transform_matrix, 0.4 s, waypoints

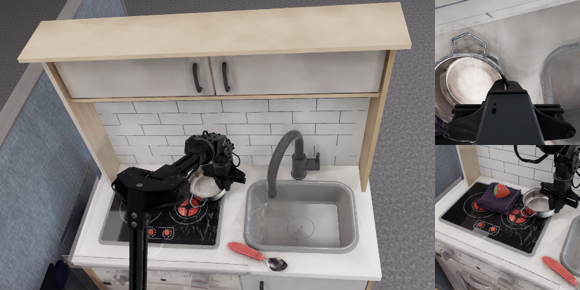R 385 -78 96, 3 -1 -100, -18 -98 0, 7. Camera -189 -257 918, 63 20 -75, 15 -98 -13
matrix: 0.983 -0.178 0.033 0.385 -0.178 -0.984 -0.007 -0.078 0.034 0.001 -0.999 0.096; gripper: 0.007

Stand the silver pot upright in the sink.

matrix: 0.985 -0.170 0.029 0.387 -0.169 -0.986 -0.007 -0.079 0.029 0.002 -1.000 0.109; gripper: 0.000
